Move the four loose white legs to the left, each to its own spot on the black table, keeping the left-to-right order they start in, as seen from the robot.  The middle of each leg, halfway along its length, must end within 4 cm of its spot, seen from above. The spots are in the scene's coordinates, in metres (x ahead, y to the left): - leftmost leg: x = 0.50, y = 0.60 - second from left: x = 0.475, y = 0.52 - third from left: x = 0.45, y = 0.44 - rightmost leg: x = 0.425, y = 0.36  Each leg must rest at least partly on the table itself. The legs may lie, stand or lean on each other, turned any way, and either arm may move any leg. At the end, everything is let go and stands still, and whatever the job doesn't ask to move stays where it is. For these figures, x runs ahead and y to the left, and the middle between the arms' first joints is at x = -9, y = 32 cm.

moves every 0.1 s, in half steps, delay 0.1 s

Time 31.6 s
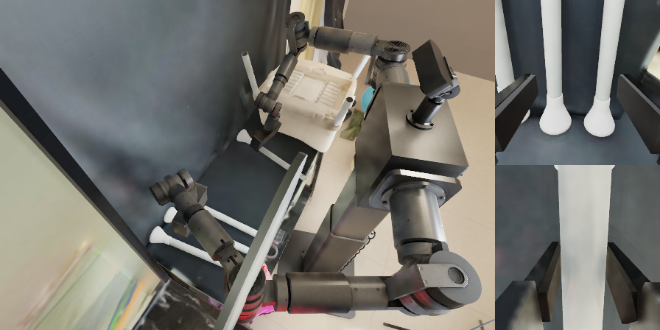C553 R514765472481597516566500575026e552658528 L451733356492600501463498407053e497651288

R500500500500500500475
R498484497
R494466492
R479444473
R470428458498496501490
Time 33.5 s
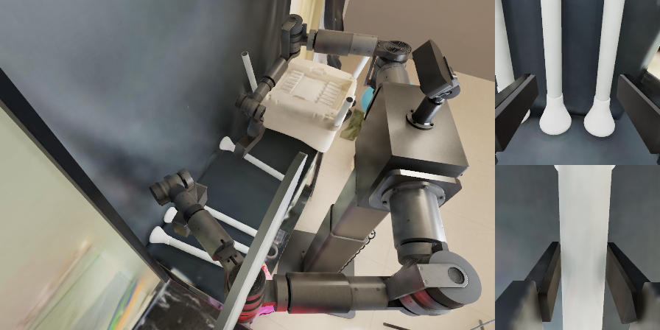C553 R493753448481597512560502580026e541653506 L451733356492600501463498407053e497651288

R437534405498492501490e477526391
R441530400497490502490e484526388
R444526397495490503490e491524391
R449520404495492503490e498522394
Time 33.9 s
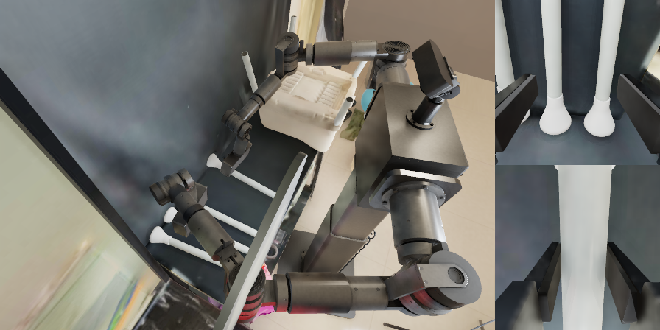C553 R479760429479597508554505584026e537658485 L451733356492600501463498407053e497651288

R458514410496492505490e504518399
R466510421497492507490e508514411
R474504433498494504490e509512427
R481502450498496504490e509510444
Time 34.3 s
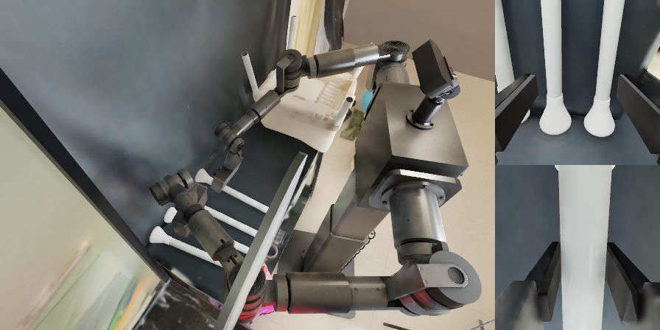C553 R470762412475597505549508587026e538661467 L451733356492600501463498407053e497651288

R491502467e507506468
R499500488e504502488
hold
hold
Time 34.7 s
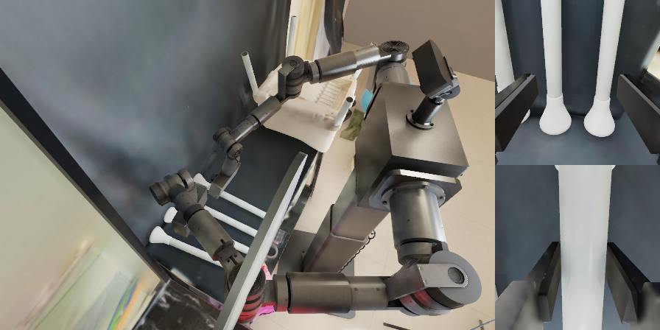C553 R468762407473596504548510587026e539663460 L451733356492600501463498407053e497651288

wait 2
R500502500
R500504500
R500506500
R500506500
R499504498
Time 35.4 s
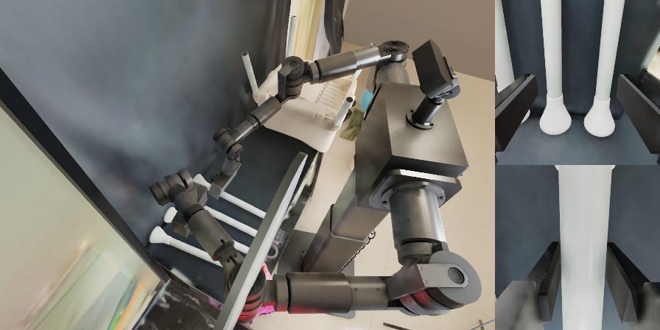C553 R468763407473596503548510587026e539663460 L451733356492600501463498407053e497651288

R499504498
R502506499
R502506499e502518506
R500506500e503520505
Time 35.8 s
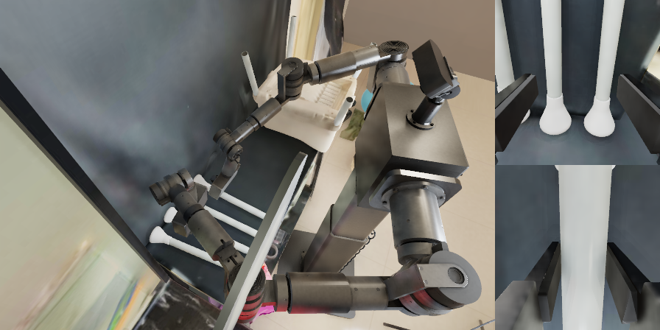C553 R467764407473596504547510587026e539665460 L451733356492600501463498407053e497651288

R503508498
R502506499
hold
hold
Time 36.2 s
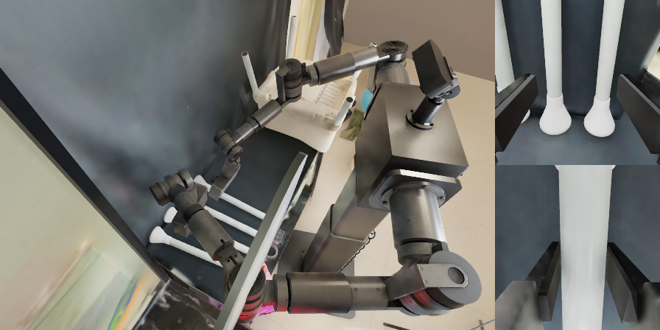C553 R468765406473596503548510587026e539667460 L451733356492600501463498407053e497651288

hold
R500498500
hold
R500500500500500500529
R500500500500500500529
R500500500500500500518
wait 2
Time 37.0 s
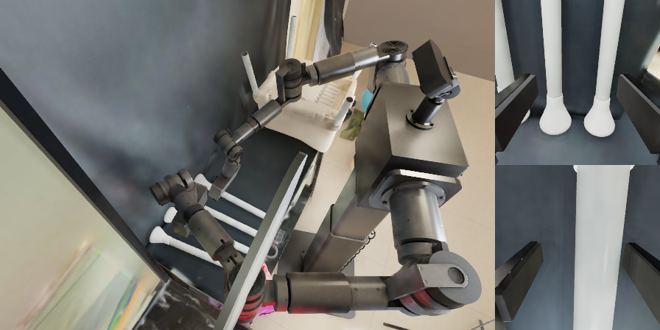C553 R468765406473596503548510587054e539667460 L451733356492600501463498407053e497651288

hold
R501480502
R504462502
R511436509
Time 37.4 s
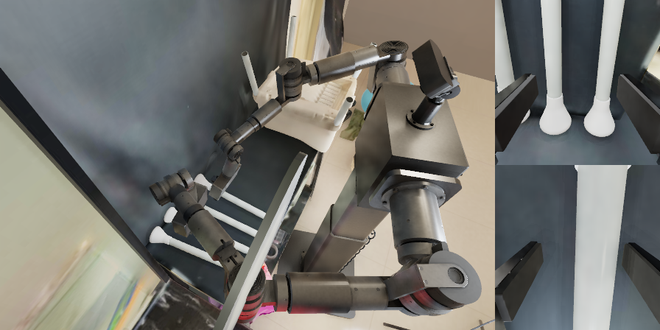C553 R468763406474596503547510588054e539665462 L451733356492600501463498407053e497651288

R523418515
R548420530
R571430541e494456595
R566444541e498468583
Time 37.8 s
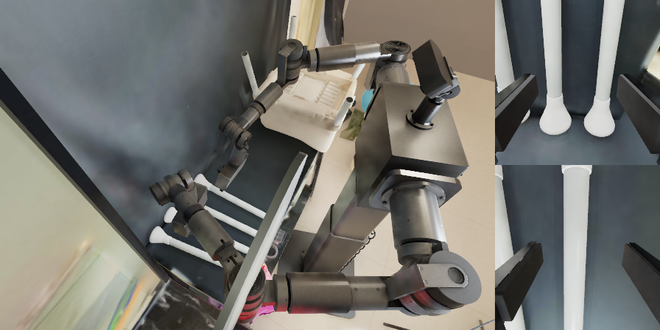C553 R478748409474596503548510587054e537655473 L451733356492600501463498407053e497651288

R555454532
R527474517
R503490508
hold
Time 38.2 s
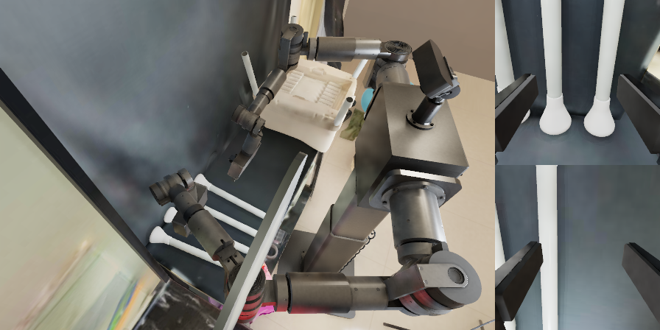C553 R487740415474596503547510588054e537649484 L451733356492600501463498407053e497651288

hold
hold
hold
hold
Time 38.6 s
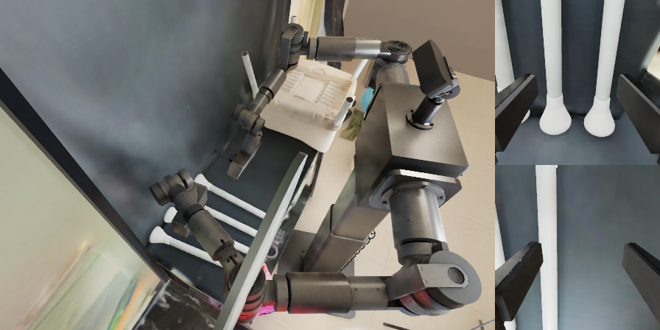C553 R487740415474596503547510587054e537649484 L451733356492600501463498407053e497651288

hold
hold
hold
hold
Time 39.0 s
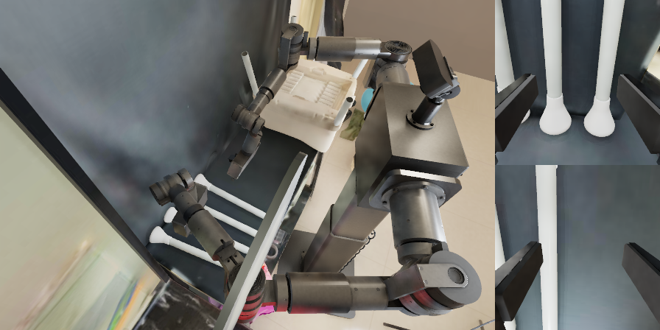C553 R487740415474596503547510587054e537649484 L451733356492600501463498407053e497651288

hold
hold
hold
hold
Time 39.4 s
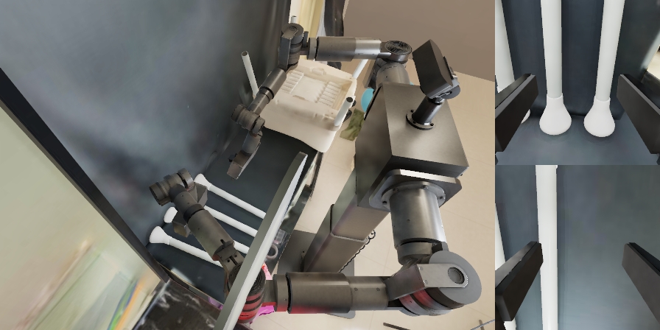C553 R487740415473596503547510587054e537649484 L451733356492600501463498407053e497651288

done
